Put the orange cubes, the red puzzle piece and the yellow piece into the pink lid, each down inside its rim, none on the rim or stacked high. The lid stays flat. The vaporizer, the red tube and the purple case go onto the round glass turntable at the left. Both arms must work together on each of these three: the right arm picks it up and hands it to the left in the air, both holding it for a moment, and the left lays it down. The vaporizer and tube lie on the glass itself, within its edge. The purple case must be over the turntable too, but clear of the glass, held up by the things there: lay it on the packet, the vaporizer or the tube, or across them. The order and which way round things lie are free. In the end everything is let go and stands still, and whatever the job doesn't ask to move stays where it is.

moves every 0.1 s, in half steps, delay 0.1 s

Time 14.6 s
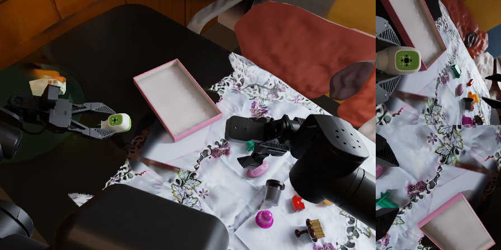C555 R535681361475590534513468594071e599622267 L444689385584551518507522403050e369658293

R564520503490490488500 L427500508490474503490
R562518504491490490500 L425498508490472503490
R562520504491492490500 L425500508491472505490
R562520504491492490500 L427498508491474505490
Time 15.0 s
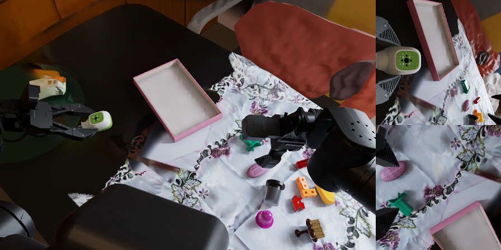C555 R547685361479594527502473596071e600619265 L430689386578555529525515404050e366657286

R561520502489490491500 L427498508490474503490
R563518502489490491500 L426498510490474503490
R562518504491492490500 L425500508491472505490
R558518505491492490500e494508508 L425498508491472505490
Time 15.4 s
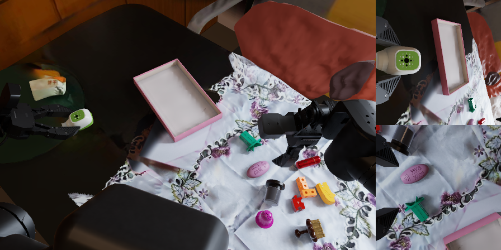C555 R558688362483597519493480598071e600618266 L415689388571559538541509409050e364655280

R557518503491490490500e493510511 L427498508490474503490
R556520504489490493500 L426500510490474503490
R557520503489490493500 L425500508491472505490
R559518503491490490500 L425504508491472505490
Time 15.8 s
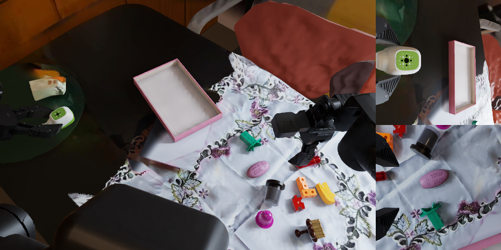C555 R569692363488599512484487598071e598619269 L401690390561564546557504418050e363654276

R559518503491490490500 L428508510491474505490
R559518503491490490500 L431520513490474503490
R557516503491492490500 L436526516492476502490
R536510501494496494500 L460518512497486503490
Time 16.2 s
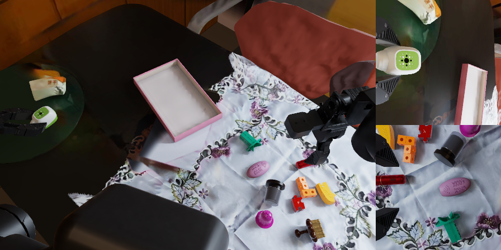C555 R580695364494600505476494597071e596618273 L387693391551569552571501430050e363654275

R530510501494496495500 L479524513499494502490
R534510500494494495500 L488532514498496501490
R535510500494496495500 L490536514
R525508499495498497500 L493524511
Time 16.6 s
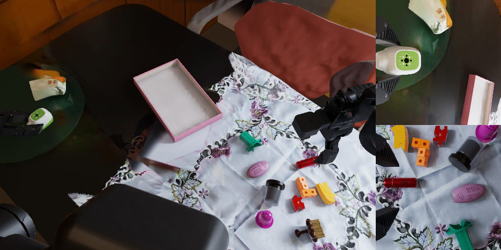C555 R587697364497600501472498596071e594618276 L383699394548570553575500433050e363655277

R521508500 L496520507
R519506500 L500516508
R518504499499500498500 L502516508
R515504500 L502512506
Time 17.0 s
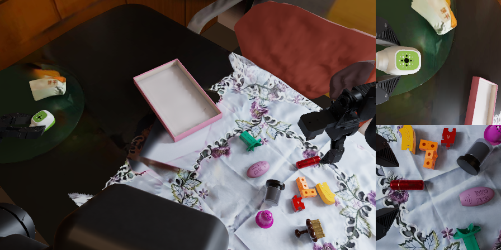C555 R591698364498600500471500596071e593618278 L383703395548570553575500433050e364655278

R513504500 L500510506
R513504500498500499500 L500510506
R512504498 L500512506
R512504498 L499510504
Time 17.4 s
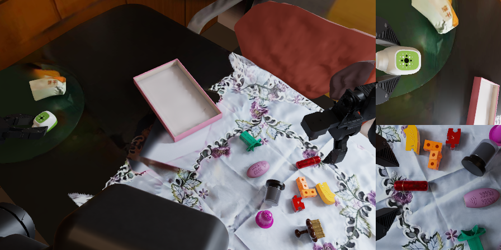C555 R593699365499600500470500595071e592618279 L384705396548570553575500433050e365656279

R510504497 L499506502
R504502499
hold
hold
